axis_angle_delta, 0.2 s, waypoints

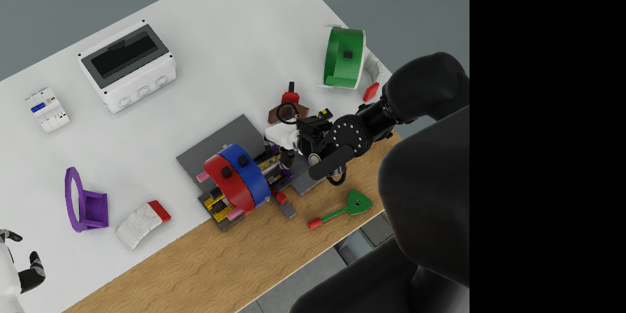R 412 -97 56, -14 65 -75, 99 8 -11, 22, tips -110 116 151, -124 163 166, -106 114 121, -122 112 104, -143 110 95. L 416 408 291, 46 -64 -61, 88 24 42, 26, tips 48 113 187, 51 175 197, 52 125 145, 71 130 131, 93 133 126. Camera 27 244 1173, 36 -22 -91, -52 -85 0

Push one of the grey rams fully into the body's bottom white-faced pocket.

right position: -0.3 2.4 0.4; rotation: 0.88 0.09 -0.48 0.9; gripper: 0.0; thumb: 0.0 0.0 0.0; index: 0.0 0.0 0.0
left position: 0.0 0.0 0.0; rotation: -0.90 0.32 -0.31 0.5; gripper: 3.0; thumb: 0.0 0.1 0.0; index: 0.0 -0.1 0.0
